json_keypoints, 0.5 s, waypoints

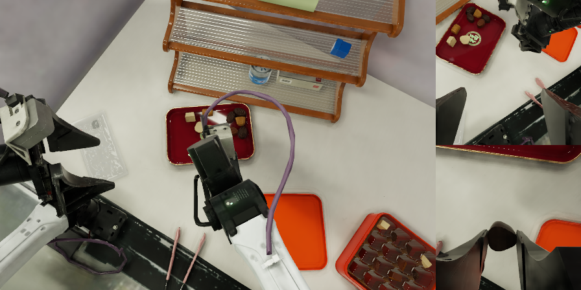R 228 34 108, 31 26 -91, 67 -74 2, 31. L 135 213 319, 70 -56 -44, -50 -83 24, 86. Camera 150 -2 761, 23 14 -96, 51 -86 0
{"right": {"points": [191.0, 1.8, 217.3, 211.2, 52.2, 107.4, 245.4, 14.9, 108.2]}, "left": {"points": [50.1, 279.5, 371.6, 107.9, 168.8, 331.6, 161.4, 256.9, 306.0]}}

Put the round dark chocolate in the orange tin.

{"right": {"points": [173.8, -54.6, 224.1, 208.9, -2.3, 119.5, 235.2, -39.3, 119.6]}}
